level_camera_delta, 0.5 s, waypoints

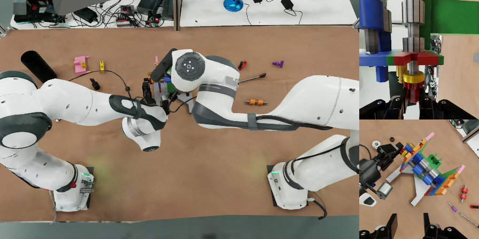R 4 760 459, -7 91 40, 61 -28 74, 44. L -161 936 593, -10 13 99, 3 99 -13, 17. Camera 1172, 0 92 39, 100 0 0

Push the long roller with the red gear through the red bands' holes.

R500500500500500500501 L506500501500500500483
